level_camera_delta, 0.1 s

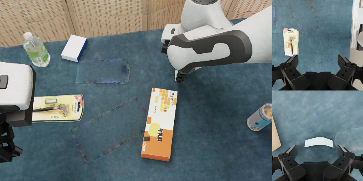R 164 766 471, -1 100 -3, 29 3 96, 85. L -233 477 156, 1 100 1, 10 1 -100, 85. Camera 801, 0 89 45, 100 0 0

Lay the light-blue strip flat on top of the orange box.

R498512505503502500499
